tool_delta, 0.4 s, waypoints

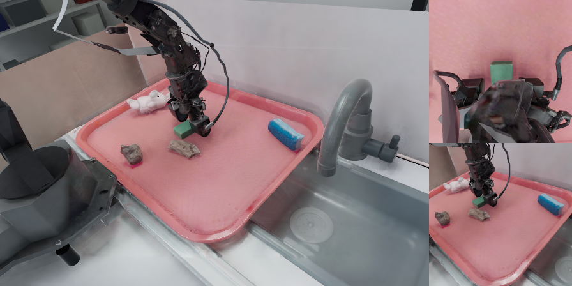R -93 292 424, 0 100 1, 61 1 -79, 42. Camera 316, -10 64 76, 99 16 0

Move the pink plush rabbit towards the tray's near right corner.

R499492469500498501501
